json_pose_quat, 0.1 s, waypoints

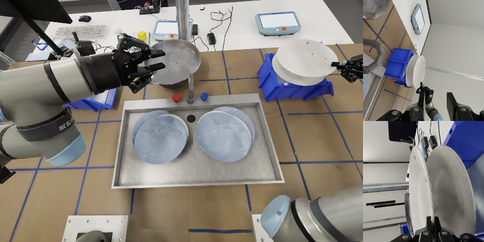R 663 -618 209, 55 78 -30, -18 -24 -95, 5. L 518 55 421, 52 -81 -28, 27 -15 95, 30. Camera 227 -10 687, 41 4 -91, -2 -100 -6
{"right": {"position": [0.663, -0.618, 0.209], "rotation": [0.563, -0.769, 0.247, -0.176], "gripper": 0.005}, "left": {"position": [0.518, 0.055, 0.421], "rotation": [0.588, 0.748, 0.281, 0.125], "gripper": 0.030}}

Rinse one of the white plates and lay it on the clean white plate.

{"right": {"position": [0.665, -0.617, 0.197], "rotation": [0.563, -0.770, 0.246, -0.174], "gripper": 0.000}, "left": {"position": [0.519, 0.055, 0.422], "rotation": [0.585, 0.750, 0.283, 0.127], "gripper": 0.031}}
